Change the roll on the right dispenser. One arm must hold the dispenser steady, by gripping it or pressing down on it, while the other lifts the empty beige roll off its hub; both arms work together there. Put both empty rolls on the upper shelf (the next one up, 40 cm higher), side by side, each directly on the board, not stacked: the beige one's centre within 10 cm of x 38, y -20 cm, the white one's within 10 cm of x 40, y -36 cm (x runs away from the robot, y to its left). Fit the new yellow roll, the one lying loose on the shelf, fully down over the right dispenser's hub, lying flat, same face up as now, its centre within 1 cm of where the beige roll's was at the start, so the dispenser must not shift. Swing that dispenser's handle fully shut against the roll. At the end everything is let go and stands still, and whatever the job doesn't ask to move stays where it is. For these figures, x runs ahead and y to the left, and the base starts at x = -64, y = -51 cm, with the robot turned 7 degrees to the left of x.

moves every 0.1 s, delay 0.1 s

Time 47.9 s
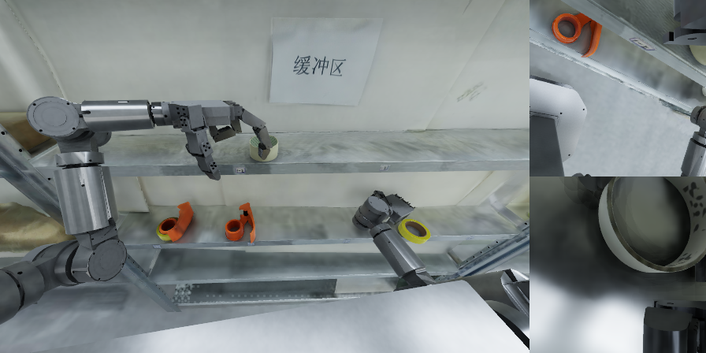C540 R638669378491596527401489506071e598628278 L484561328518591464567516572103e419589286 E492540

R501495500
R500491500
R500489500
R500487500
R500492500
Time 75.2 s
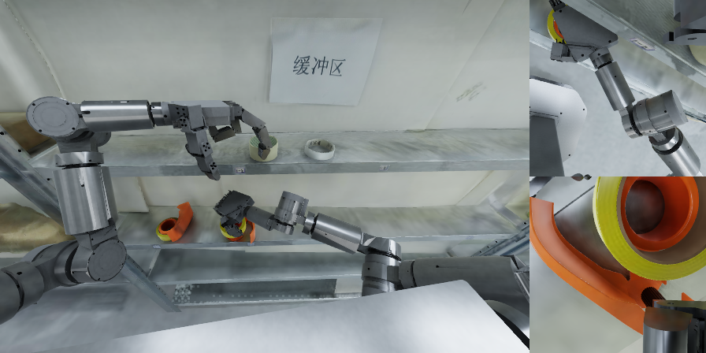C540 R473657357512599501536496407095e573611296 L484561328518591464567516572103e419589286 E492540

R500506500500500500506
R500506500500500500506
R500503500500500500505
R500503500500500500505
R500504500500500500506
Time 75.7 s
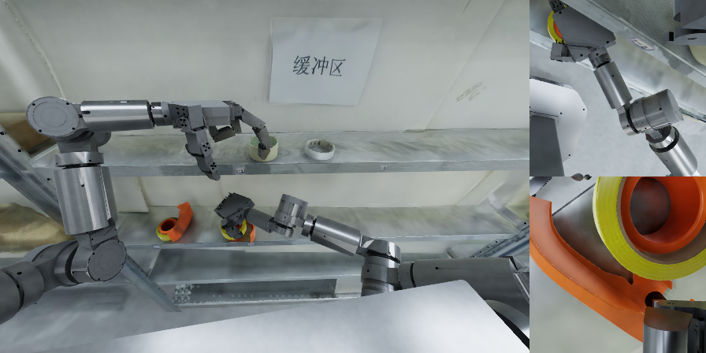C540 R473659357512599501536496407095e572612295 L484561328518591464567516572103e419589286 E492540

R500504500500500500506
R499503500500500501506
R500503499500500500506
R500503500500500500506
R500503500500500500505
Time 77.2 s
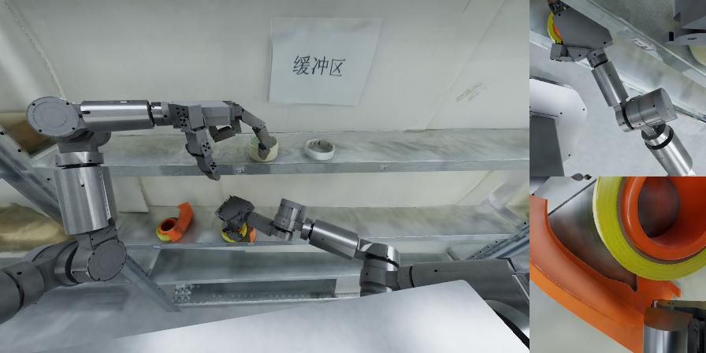C540 R473664357512599501536497407095e571613293 L484561328518591464567516572103e419589286 E492540

R499502499500500500506
R500501500500500500506
R500500500500500500505
R500500500500500500505
R500499500500500500506
R500500500500500500506
R500500500500500500506
R500499500500500501538
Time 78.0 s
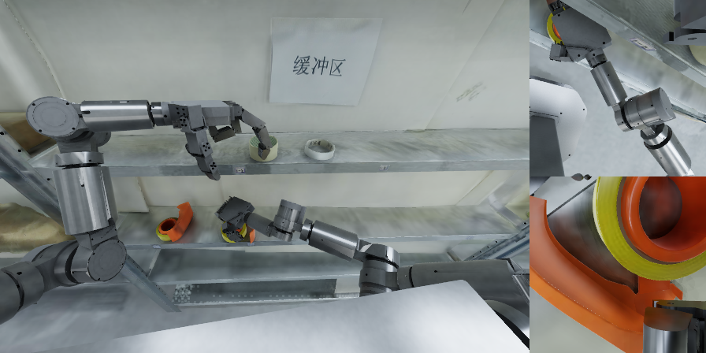C540 R472665357512599501536497407095e571613293 L484561328518591464567516572103e419589286 E492540

R500499500500500500538
R500499500500500500514
hold
hold
hold
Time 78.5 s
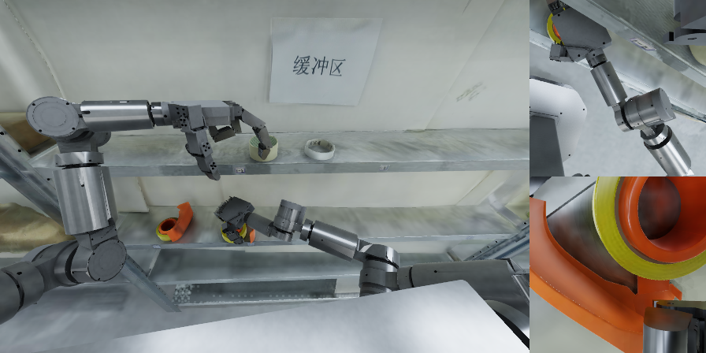C540 R472664357512599501536497407120e571614292 L484561328518591464567516572103e419589286 E492540

hold
R500494500502499501500
R500488499504499502500
R501487499504499502500
R501488499504499502500
R501487499504499502500
R500487499505499502500
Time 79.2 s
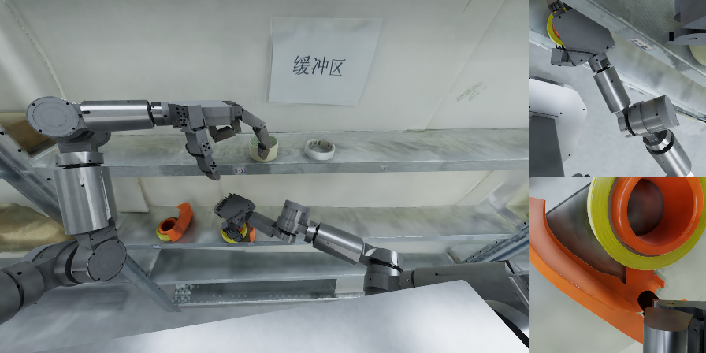C540 R472658356508599508538504407120e574616291 L484561328518591464567516572103e419589286 E492540

R500487499505499502500
R500487499504498502500
R500491500503499501500
R501491500503500501500
R502487499504499502500
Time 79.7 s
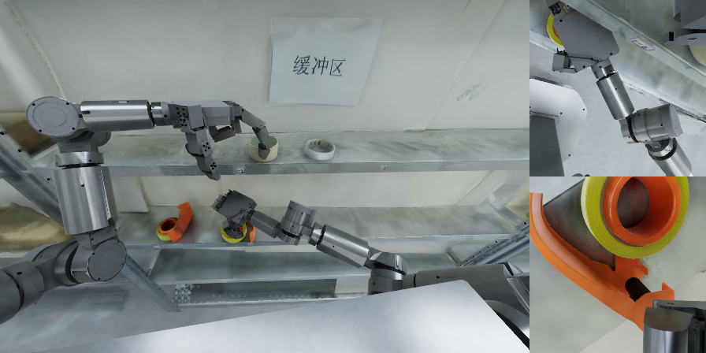C540 R472652356505599516539513409120e577618290 L484561328518591464567516572103e419589286 E492540

R502486499505498503500
R502489499504499502500
R507493501503499501500
R511496503
R513497504502500501500e512505498
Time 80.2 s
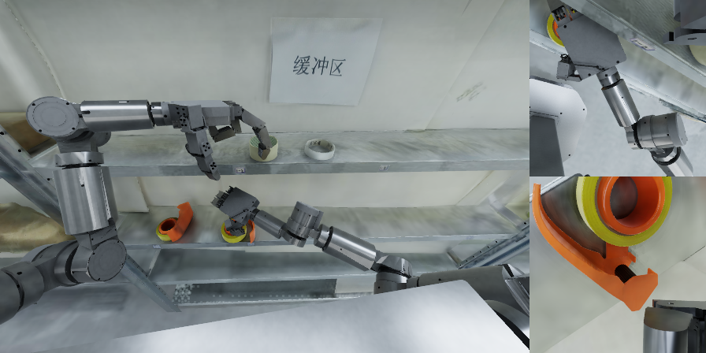C540 R475646356501597523541520411120e581621289 L484561328518591464567516572103e419589286 E492540

R513497504e511505496
R512499503501499501500
R513500504
R514500504
R514500504501500500500
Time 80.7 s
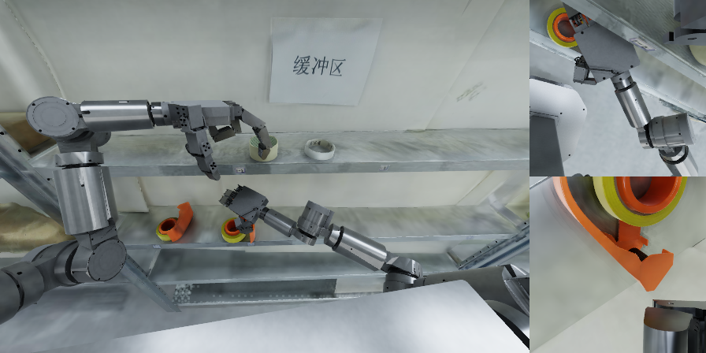C540 R482646358500597525541523412121e588622289 L484561328518591464567516572103e419589286 E492540

R511499503
R510500502
R512501504501500501500
R513501504
R514501503
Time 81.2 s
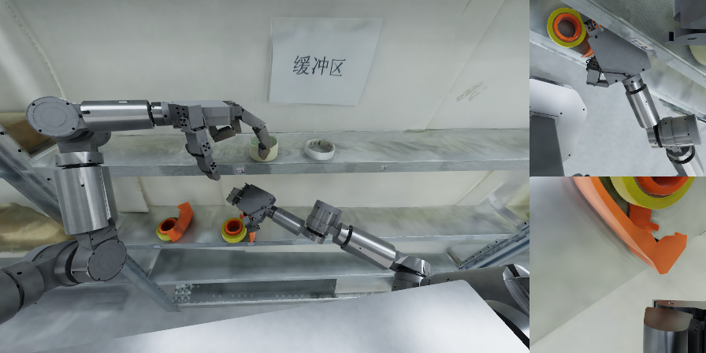C540 R488646360499596527541525412121e594623290 L484561328518591464567516572103e419589286 E492540

R508500502501499500500
R503506502
R503511501
R503513500
R502511500
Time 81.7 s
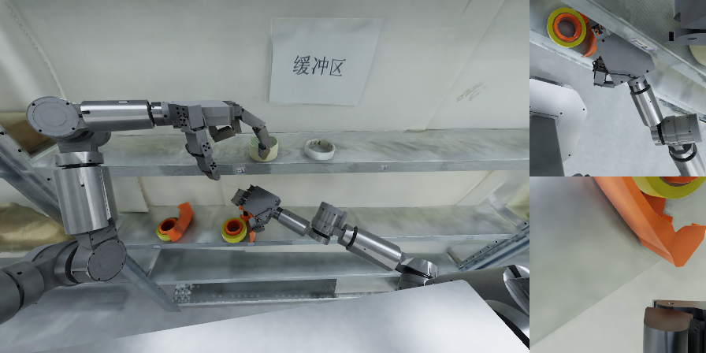C540 R492649361498596528542526413121e597624289 L484561328518591464567516572103e419589286 E492540

R498510500
R496511500
R495512499
R497508499
R493503499499499500500
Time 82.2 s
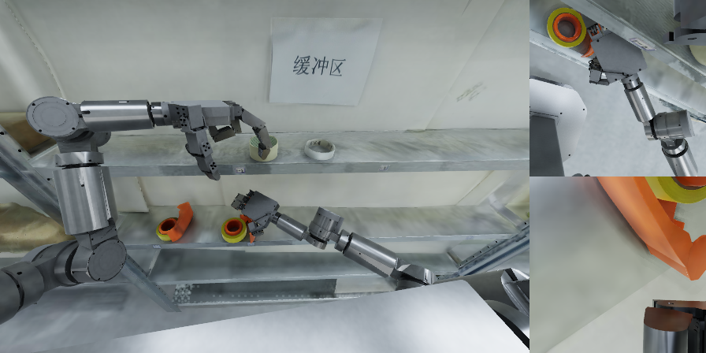C540 R491655361498596527542526413121e594625286 L484561328518591464567516572103e419589286 E492540

R488501498498499499500
R486500498498499499500
R491499499
R491500499499499500500
R488500498499498500500
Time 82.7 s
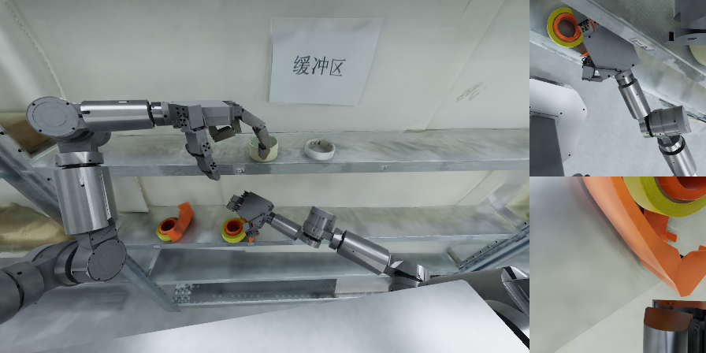C540 R486656360499597525543523413121e590624287 L484561328518591464567516572103e419589286 E492540

R486500497499498499500
R491500498
R491500499499499500500
R488501498498499499500
R486500498498499499500
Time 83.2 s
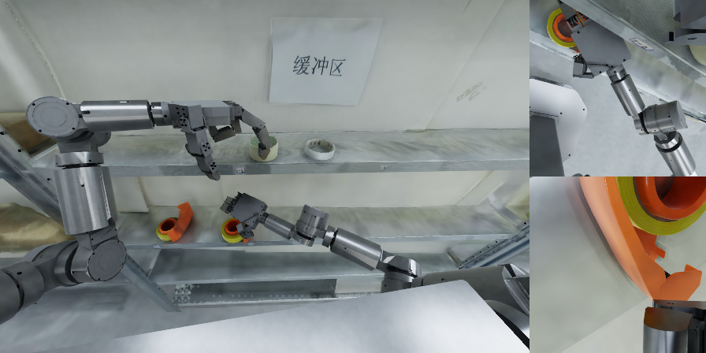C540 R480657359500597523546520414121e586621290 L484561328518591464567516572103e419589286 E492540

R491500499
R494505499497499497500
R494510498494498495500
R494509499494498495500
R494509499494498495500
